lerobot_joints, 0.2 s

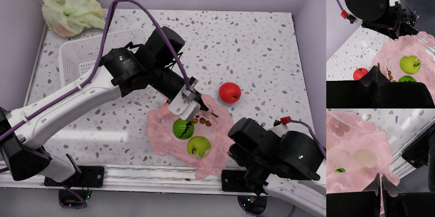R joints 52 42 47 -83 13 106, 80 -209 138, 29 0 -96, -78 -57 -24, 1. L joints -50 96 91 -41 59 68, 166 -106 277, -44 -82 -37, -71 57 -42, 0. Camera -26 -13 798, 34 2 -94, 3 -100 -1
{"right_j1.pos": 52.4, "right_j2.pos": 41.7, "right_j3.pos": 46.8, "right_j4.pos": -83.4, "right_j5.pos": 13.2, "right_j6.pos": 105.8, "right_grip.pos": 1, "left_j1.pos": -50.4, "left_j2.pos": 96.3, "left_j3.pos": 91.4, "left_j4.pos": -41.0, "left_j5.pos": 59.3, "left_j6.pos": 68.2, "left_grip.pos": 0}

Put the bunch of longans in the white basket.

{"right_j1.pos": 52.4, "right_j2.pos": 41.7, "right_j3.pos": 46.8, "right_j4.pos": -83.4, "right_j5.pos": 13.2, "right_j6.pos": 105.8, "right_grip.pos": 0, "left_j1.pos": -49.7, "left_j2.pos": 93.9, "left_j3.pos": 85.9, "left_j4.pos": -35.6, "left_j5.pos": 55.1, "left_j6.pos": 62.8, "left_grip.pos": 47}
